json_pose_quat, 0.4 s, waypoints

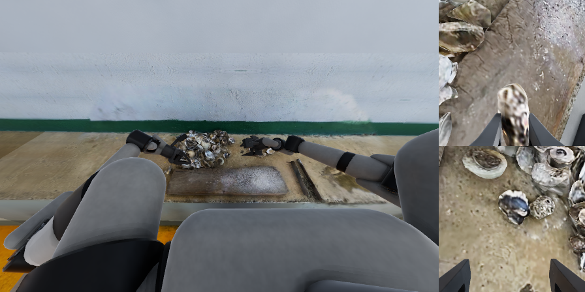R 520 -72 109, 25 68 -69, 88 13 45, 50. L 433 211 123, -1 -73 -69, -72 -47 51, 16. Base. Camera 66 60 612, 70 0 -72, 0 -100 0
{"right": {"position": [0.520, -0.072, 0.109], "rotation": [0.106, -0.537, -0.746, -0.380], "gripper": 0.050}, "left": {"position": [0.433, 0.211, 0.123], "rotation": [0.366, 0.843, -0.363, 0.150], "gripper": 0.016}, "base": [0.000, 0.000, 0.000]}

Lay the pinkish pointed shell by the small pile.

{"right": {"position": [0.502, -0.021, 0.125], "rotation": [0.088, -0.455, -0.766, -0.446]}, "left": {"position": [0.451, 0.142, 0.127], "rotation": [0.440, 0.806, -0.385, 0.092], "gripper": 0.000}}
